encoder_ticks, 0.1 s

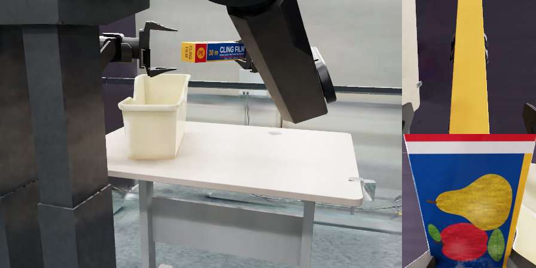R joints -54 8 21 -49 -114 -8 54, 673 -40 289, 43 90 5, 2 5 -100, 42. L joints 38 -12 -3 83 99 30 -68, 563 114 294, 38 -92 -4, -2 -5 100, 100. Camera -462 -315 342, 92 31 -25, 32 -95 0
1428,2140,2286,1491,748,1952,2660,42,2486,1914,2017,2995,3178,2387,1272,100

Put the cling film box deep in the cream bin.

1428,2140,2286,1491,748,1953,2660,0,2488,1921,2012,2992,3175,2385,1277,99
